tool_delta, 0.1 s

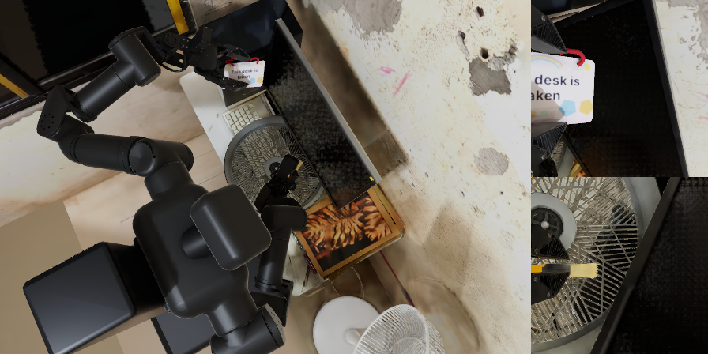R 97 1386 328, 33 80 51, 84 0 -55, 16. L -51 1078 557, 88 47 -6, -7 0 -100, 79. Camera 1475, 0 98 22, 100 0 0

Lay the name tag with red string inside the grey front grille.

R496500516501497500484 L500501500500500500485
